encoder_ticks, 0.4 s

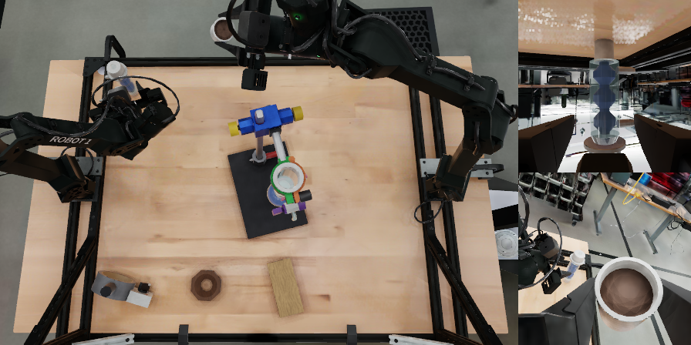R joints -21 107 114 -26 -2 -30, 210 60 398, 33 87 -36, 88 -14 46, 38. L joints 31 86 21 4 -68 -59, 248 345 91, 88 32 -34, -34 94 1, 57. Camera -160 -3 949, 21 1 -98, 0 -100 -1
1805,3270,3344,1748,2027,1712,38,2399,3030,2292,2089,1275,1380,57

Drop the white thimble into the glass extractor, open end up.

1828,3240,3360,1687,2070,1777,0,2399,3031,2292,2089,1274,1380,59
